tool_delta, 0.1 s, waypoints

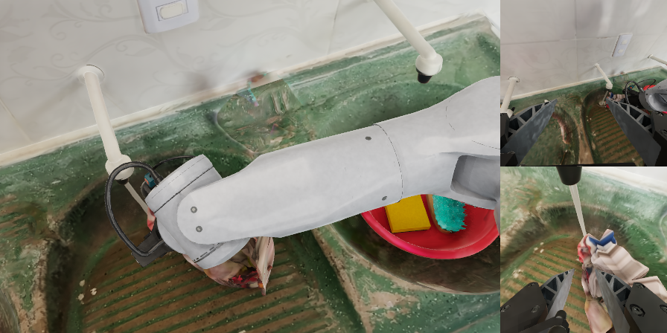R -117 667 275, -26 92 30, 73 -2 68, 34. L -324 394 131, -6 58 81, 100 -2 8, 83. Camera 729, 0 86 50, 100 0 0

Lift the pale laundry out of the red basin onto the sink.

R495504502498498500501
